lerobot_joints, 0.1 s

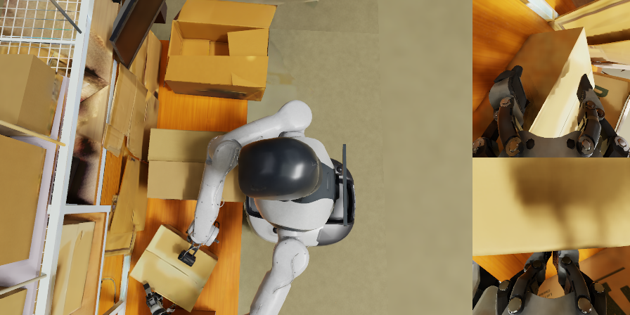R joints -161 117 150 -61 25 21 51, 378 235 110, 27 20 -94, 87 -47 15, 0. L joints -2 -25 21 -51 -66 -16 -54, 540 458 157, 55 -57 -61, 23 -60 77, 71. Camera 192 98 1485, 1 -17 -99, -100 -5 0
{"right_j1.pos": -161.4, "right_j2.pos": 117.2, "right_j3.pos": 149.7, "right_j4.pos": -60.6, "right_j5.pos": 25.4, "right_j6.pos": 21.0, "right_j7.pos": 51.0, "right_grip.pos": 0, "left_j1.pos": -1.9, "left_j2.pos": -25.0, "left_j3.pos": 21.4, "left_j4.pos": -51.0, "left_j5.pos": -66.0, "left_j6.pos": -16.4, "left_j7.pos": -54.5, "left_grip.pos": 59}

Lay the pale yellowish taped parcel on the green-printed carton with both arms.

{"right_j1.pos": -162.3, "right_j2.pos": 117.4, "right_j3.pos": 150.4, "right_j4.pos": -59.7, "right_j5.pos": 24.1, "right_j6.pos": 20.7, "right_j7.pos": 51.5, "right_grip.pos": 0, "left_j1.pos": -2.1, "left_j2.pos": -24.7, "left_j3.pos": 21.5, "left_j4.pos": -52.0, "left_j5.pos": -65.6, "left_j6.pos": -15.9, "left_j7.pos": -54.4, "left_grip.pos": 58}
